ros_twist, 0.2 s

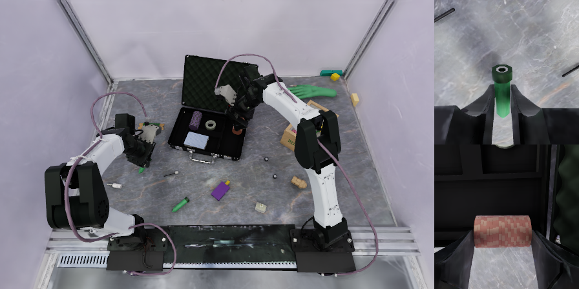R 434 -40 88, 12 52 -84, 96 -28 -4, 63. L 275 317 41, 29 -15 -95, -45 -89 0, 16. Camera -112 15 859, 49 3 -87, 1 -100 -3

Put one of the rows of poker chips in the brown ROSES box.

right_twist: {linear: {x: 0.004, y: 0.002, z: 0.009}, angular: {x: -0.01, y: -0.02, z: 0.01}}
right_gripper: {position: 0.022}
left_twist: {linear: {x: 0.000, y: 0.000, z: 0.000}, angular: {x: 0.00, y: 0.00, z: 0.00}}
left_gripper: {position: 0.000}
